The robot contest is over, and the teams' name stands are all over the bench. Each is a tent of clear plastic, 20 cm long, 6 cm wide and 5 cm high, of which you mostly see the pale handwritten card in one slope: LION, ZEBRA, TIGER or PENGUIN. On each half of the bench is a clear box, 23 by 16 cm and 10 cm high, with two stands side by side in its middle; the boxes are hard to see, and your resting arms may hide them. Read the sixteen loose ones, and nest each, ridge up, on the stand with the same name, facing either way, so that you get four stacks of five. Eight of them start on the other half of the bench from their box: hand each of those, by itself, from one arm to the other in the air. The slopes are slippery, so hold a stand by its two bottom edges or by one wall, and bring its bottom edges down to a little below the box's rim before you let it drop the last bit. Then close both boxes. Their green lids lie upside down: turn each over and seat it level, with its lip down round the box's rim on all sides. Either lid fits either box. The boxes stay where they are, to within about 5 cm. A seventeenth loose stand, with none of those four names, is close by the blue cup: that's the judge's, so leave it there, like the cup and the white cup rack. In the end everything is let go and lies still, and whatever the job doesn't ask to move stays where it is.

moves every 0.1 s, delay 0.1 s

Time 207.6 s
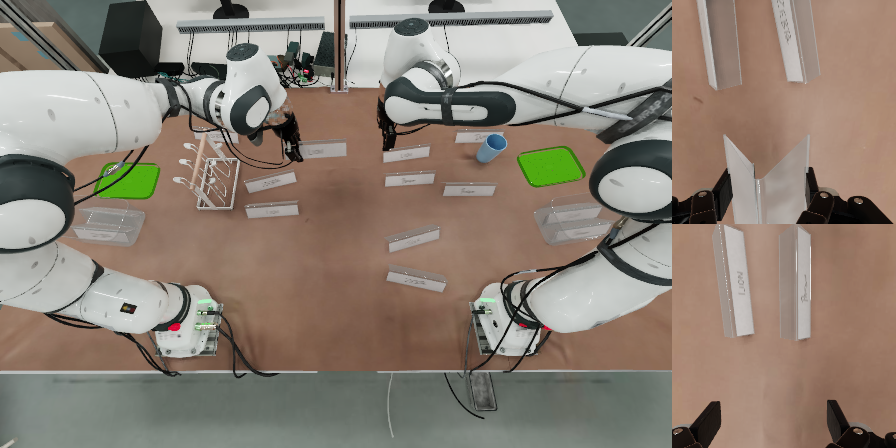C569 R536681392502600501509501400088e614579306 L466680380519598502492500600061e387571289

R526522516499497502500 L462470503500504498490
R524524516499497502500 L461473503500504498490
R523525518498498502500 L458478503500504498490
R523526519498498502500 L457482502499504499490
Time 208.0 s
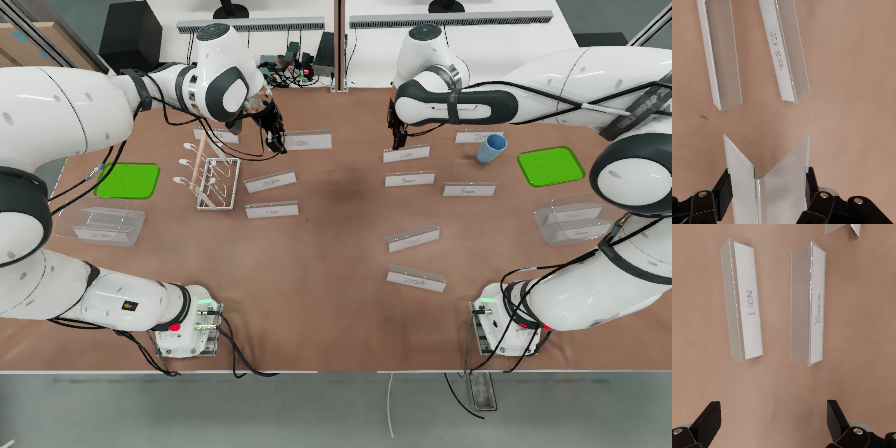C569 R546687398502600501510501401088e616580308 L454672382519598502494500600061e383569282

R523526520498498502500 L457484501499504499490
R523526520499498501500 L456488501499504498490
R524526521499497501500 L456491501500504498490
R523525521499497501500 L456494500500504498490
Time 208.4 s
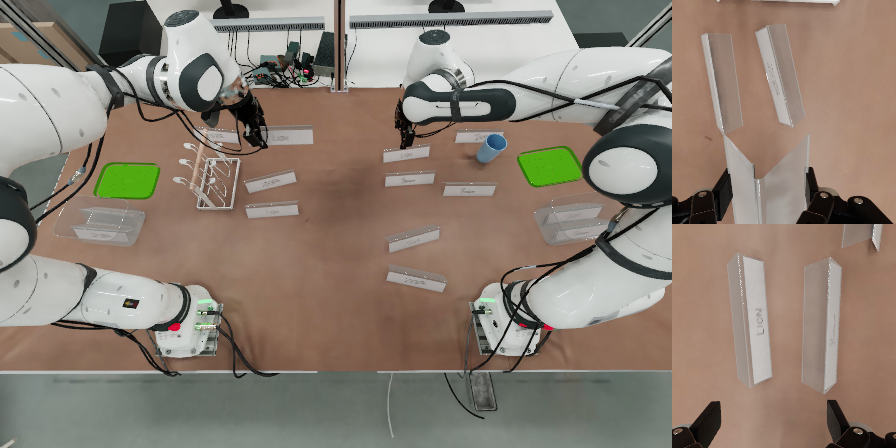C569 R554694404501600500511500401088e618582312 L440668383518598501496500600061e380567278

R524525522499497501500 L456496499500504498490
R524525523 L456496498500504497490
R524525524 L456496498500504497490
R521523523500497500500 L456496497500504497490
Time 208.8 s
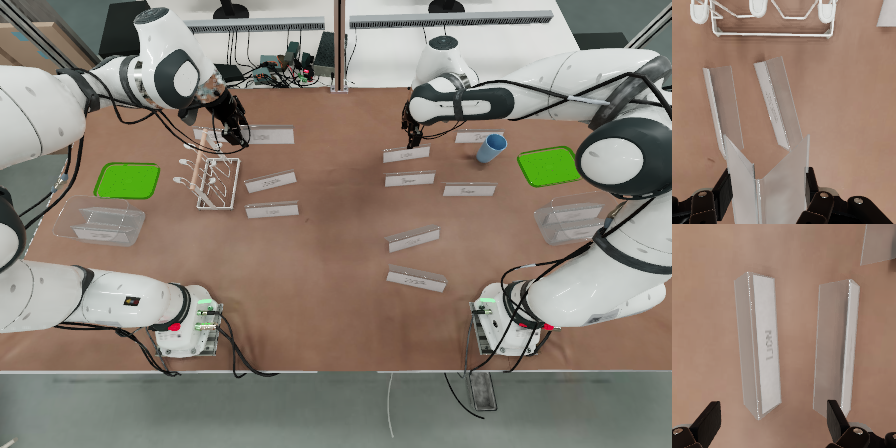C569 R562702409500600500513500401088e619585316 L425668384518598500498500600061e378566274

R519521523500497500500 L456495497500504497490
R516519522500497500500 L457495497500504497490
R513515520 L457495496500504497490
R511513518 L457495496501504497490
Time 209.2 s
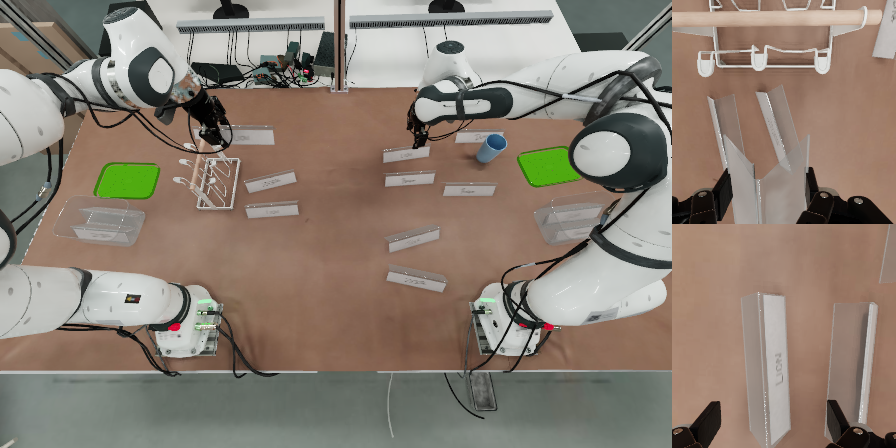C569 R568708414500600499514499401088e621588320 L410668383518598499500501600061e376566271

R509510516 L458495495501504498490
R505507513 L457495495501504498490
R503504511 L457495494500504498490
R501503509 L456496494500504498490
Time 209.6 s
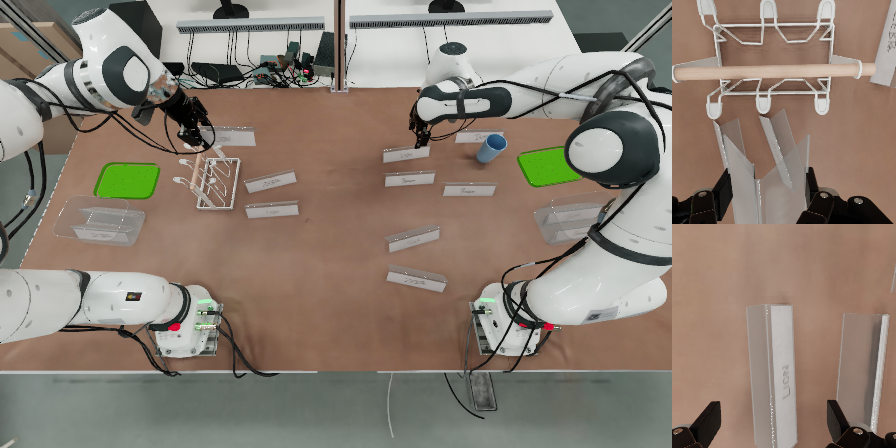C569 R571710417499600499514499401088e621590322 L396668382519598499501501600061e374565269

R500502508 L455496494501504498490
R501502507 L454496493501504499490
R501502507 L455496493501505499490
R500502506 L454496491501505500490
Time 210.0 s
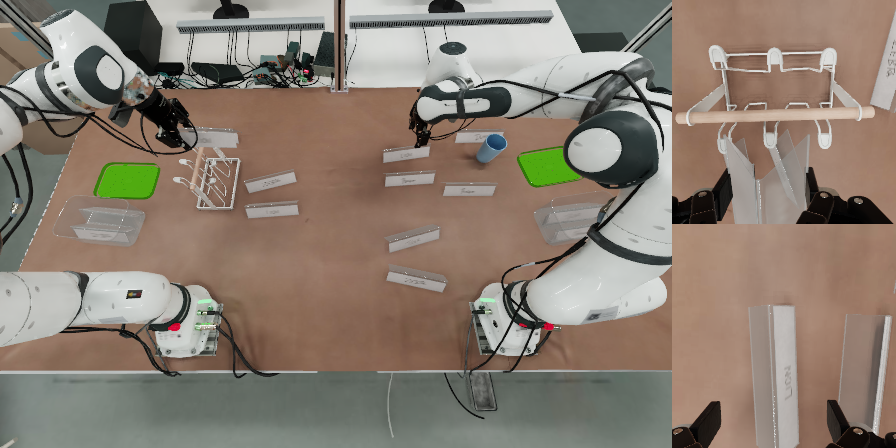C569 R571710417500600499514499401088e621590322 L382668381520598499502501600061e372565267

R500502505 L452496491501505500490
R500502502 L452497491501505501490
L451497490501505501490
L450497490500505502490
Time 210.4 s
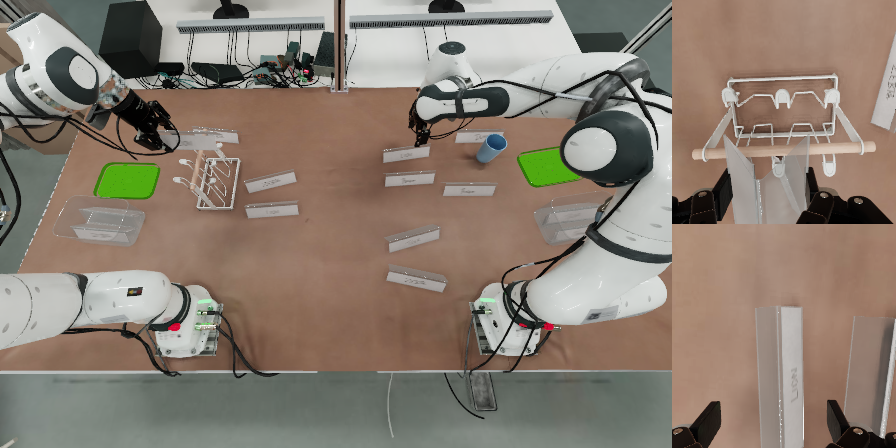C569 R571711419500600500515500401088e621591323 L369668378521598499504500600061e371565265

R500498498 L451497490500505502490
R500498498 L451496490500505502490
R500498498 L450495490501505501490
R501498498 L450495491501505501490
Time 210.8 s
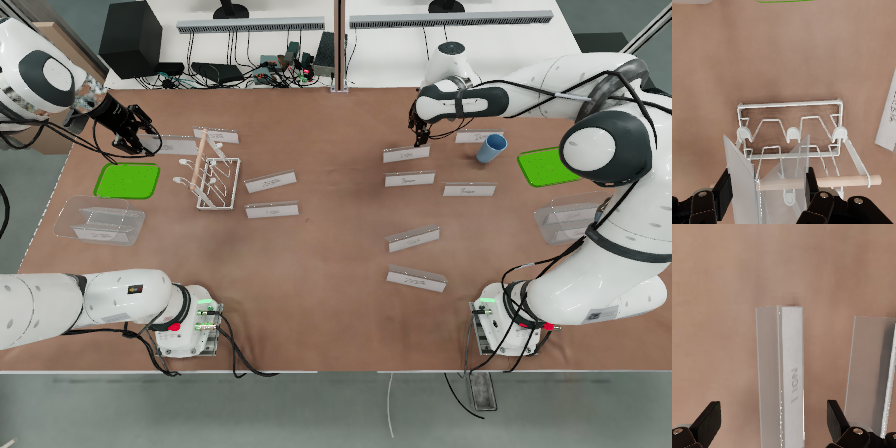C569 R571711419500600500516500401088e621592324 L355668375521598498505500600061e369565265

R501499498 L449494490500505501490
R501499499 L449494490500504502490
R501499499 L450494491500504502490
L450494491500504502490
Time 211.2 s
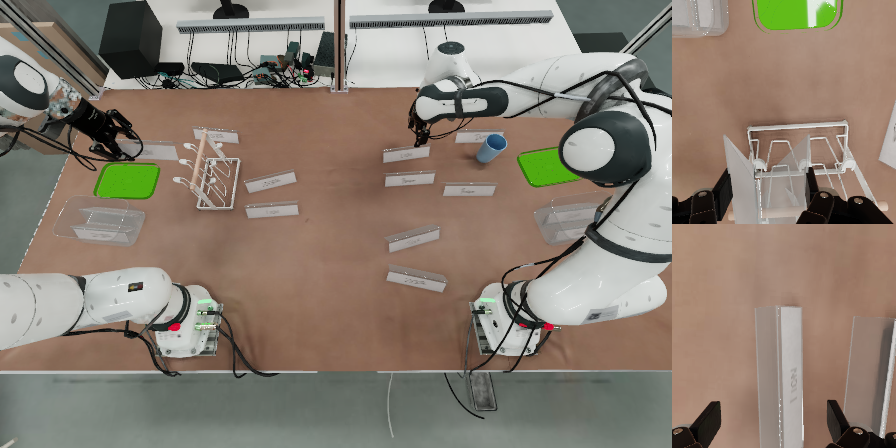C569 R571711419500600499516499401088e621592324 L341668370521598499506500600061e368565264

L449495490499504502490
L448496490499504502490
L447497490499504501490
L447498490498504501490
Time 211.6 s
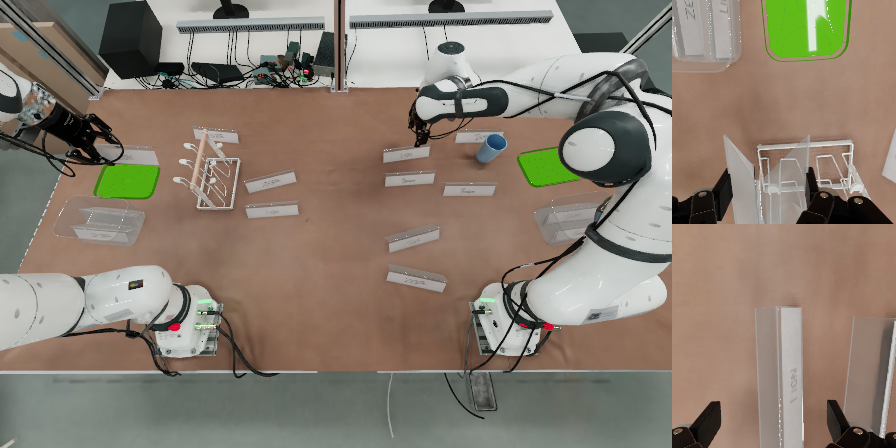C569 R571711419500600499516499401088e621592324 L328667366521598500507498600061e366565263

L447499490498504502490
L446500490498503502490
L446500489498503502490
L446500488497504502490
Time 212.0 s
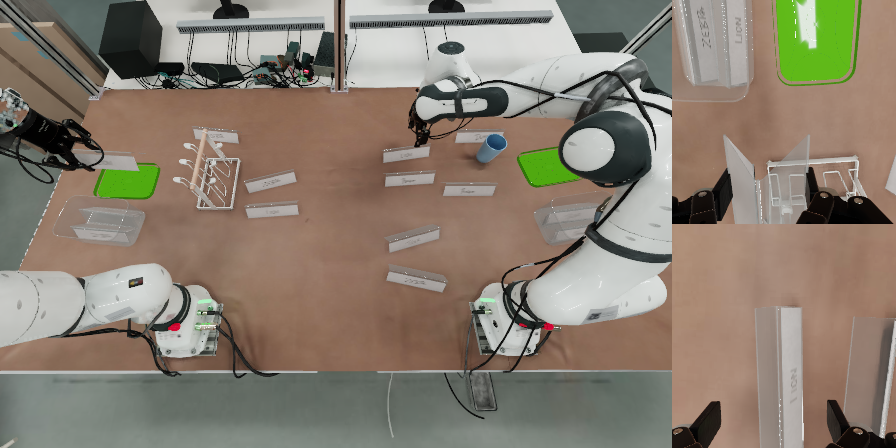C569 R571711419500600499516499401088e621592324 L315667361521598501506498600061e364565264

L446503487497504502490
L446506486497504502490
L447508486497504502490
L449515485497504502490
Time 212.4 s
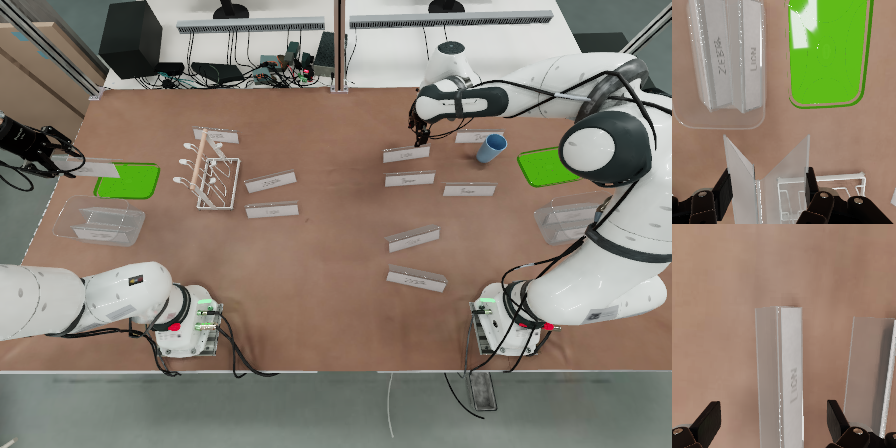C569 R571711419500600499516499401088e621591324 L302668355521598501507498600061e362566267

L451520485497504502490
L453524486498503502490
L455529488498503502490
L456532489499503502490
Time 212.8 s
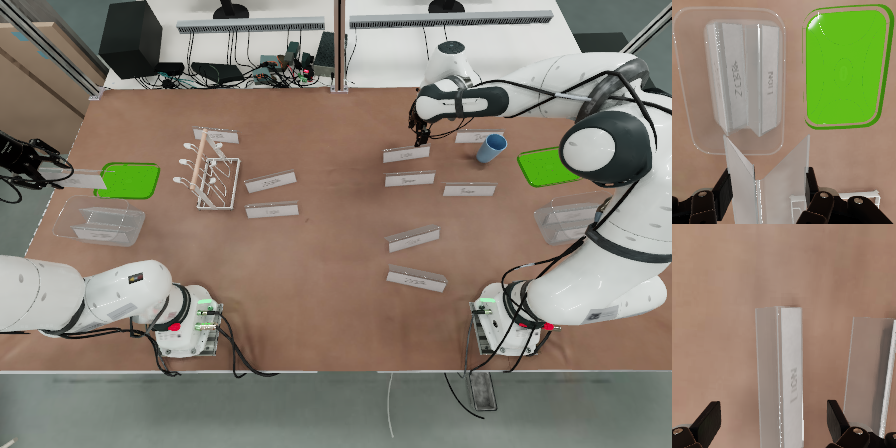C569 R571711419500600499516499401088e621591323 L291674348521598499507499600061e359567271

L458534491499503502490
L460536492500503501490
L461537494
L462537495
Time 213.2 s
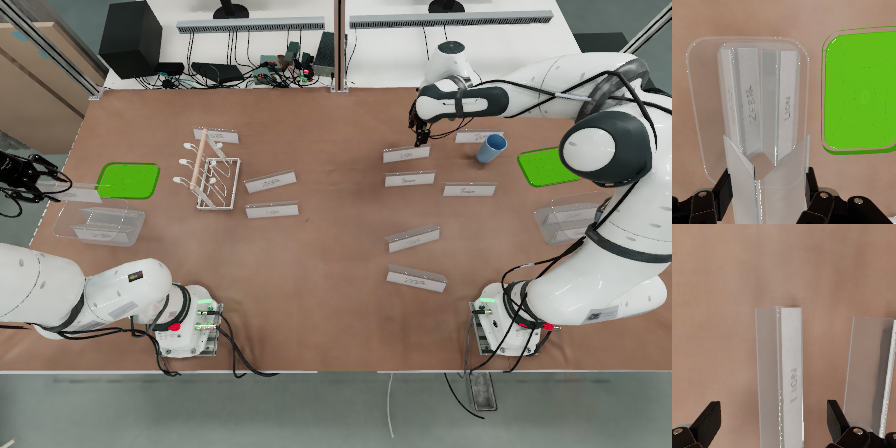C569 R571711419500600499516499401088e621591323 L281683342521598498508501600061e355569277

L466540497
L469543500
L473544501
L478545504501502502490
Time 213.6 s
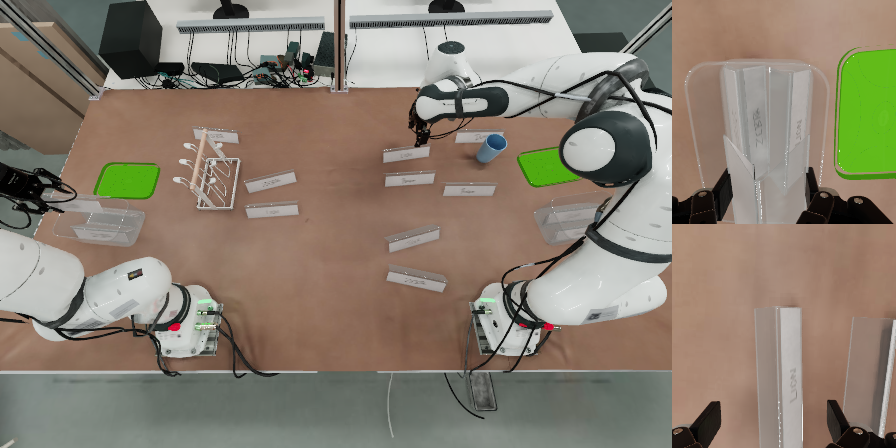C569 R571711419500600499516499401088e621591323 L275695338521598498508501600061e350572283

L482542506501502502490
L486537507501503502490
L489531507501503501490
L490525508501503501490
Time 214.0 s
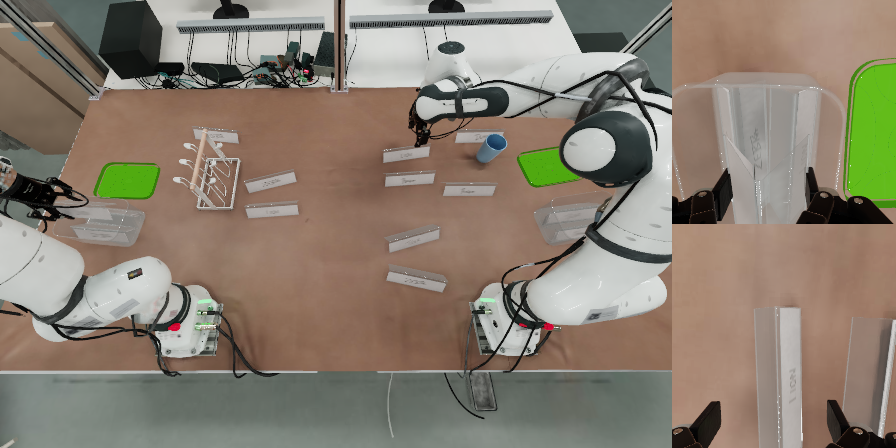C569 R571711419500600499516499401088e621591323 L272707338521598497508501600061e346575290

L490518508502502501490
L490514508502502502490
L490512508502502502490
L490512508502503501490
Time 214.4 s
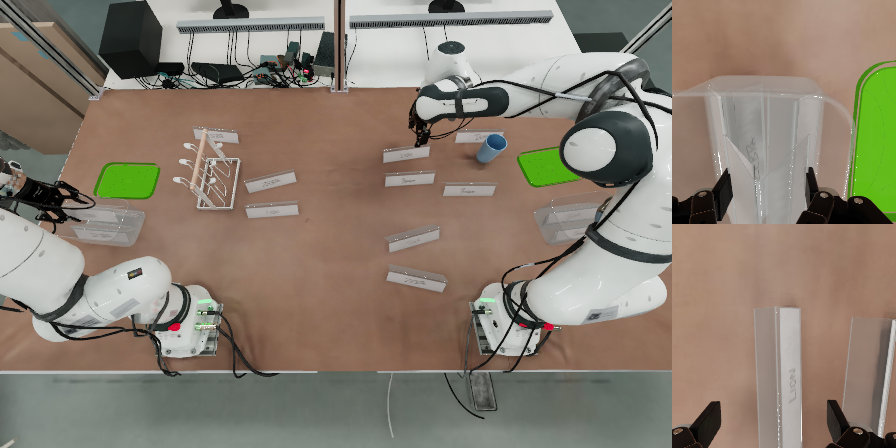C569 R571711419500600499516499401088e621591323 L272712338521598497508502600061e344577293

L491513508502503501490
L491514508502503501490
L490515509502502502490
L490512509502502502490
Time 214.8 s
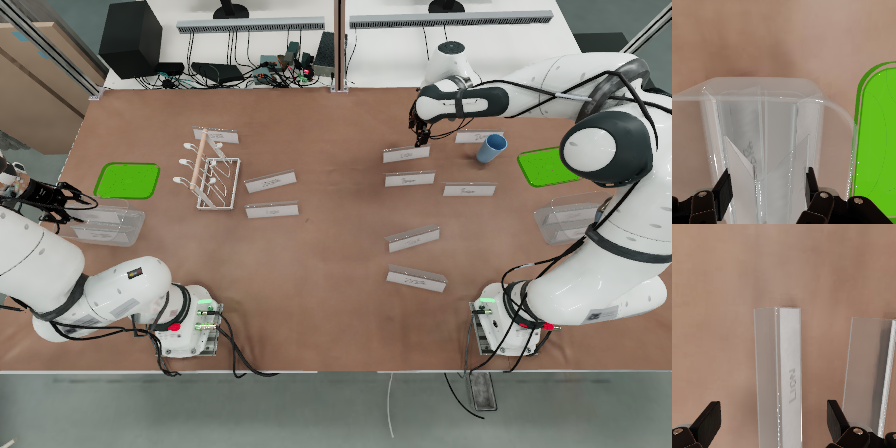C569 R571711419500600499516499401088e621591323 L272715338521598497508501600061e344578294

L490509508501502501490
L491506507501503501490
L490504507502503501490
L490503507502503501490
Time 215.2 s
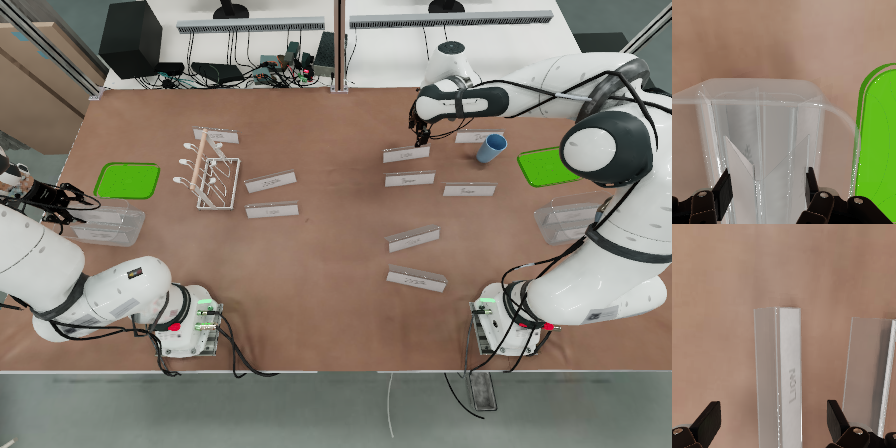C569 R571711419500600499516499401088e621591323 L272716338521598497508502600061e343579296

L490503507502502501490
L491503506
L493503505
L496503503
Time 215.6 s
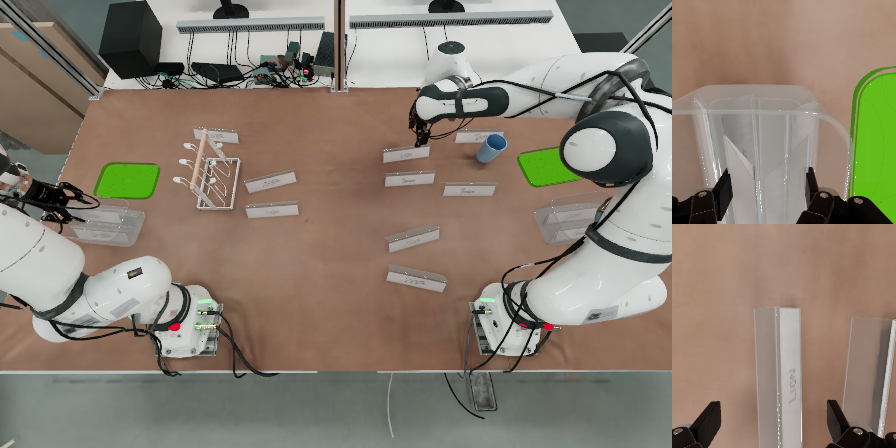C569 R571711419500600499516499401088e621591323 L271717340520598498509500600061e343580296

L498502501
hold
hold
L501498500
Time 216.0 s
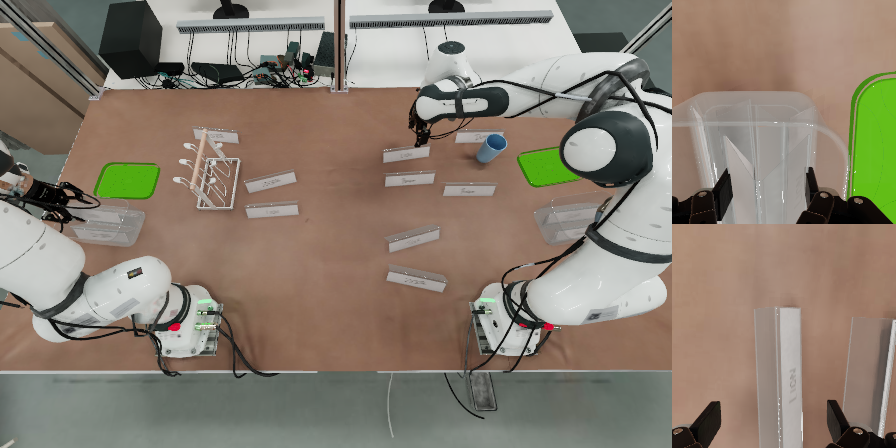C569 R571711419500600499515499401088e621591323 L270718340520598498510500600061e342581298

L501498500
L501498500
L501498500
L501498500
L501498500
L501498500
L501498499
L501498499
L501498499
L501498499
L501498499
L502499499
L502500499
L502500498
